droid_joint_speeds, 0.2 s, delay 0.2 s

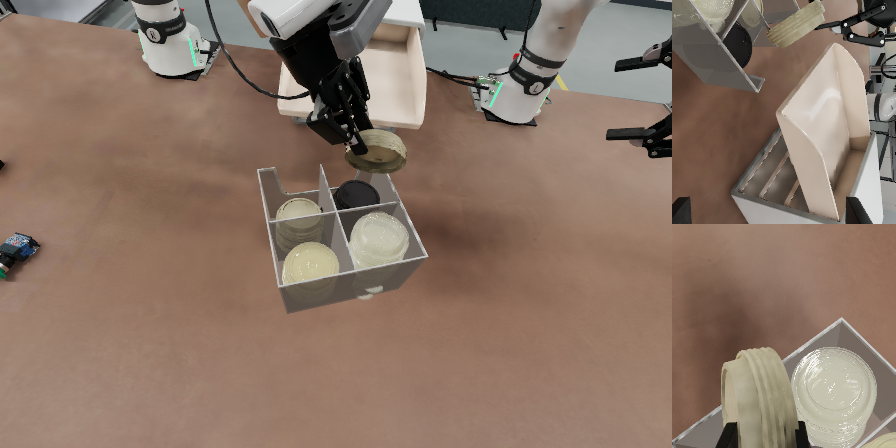R joints 17 29 28 -93 17 145 -46, 553 38 264, 7 57 -82, 96 -25 -10, 37. L joints 41 24 -46 -96 -35 86 29, 527 347 352, -40 -76 -52, -24 -46 86, 89. Camera 932 5 567, -59 2 -81, -9 99 9

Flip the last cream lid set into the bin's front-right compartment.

[-0.02, 0.02, -0.29, 0.13, 0.02, -0.64, 1.18, 1.00, 0.02, 0.00, -0.02, -0.01, 0.01, 0.01, 0.00, 0.00]
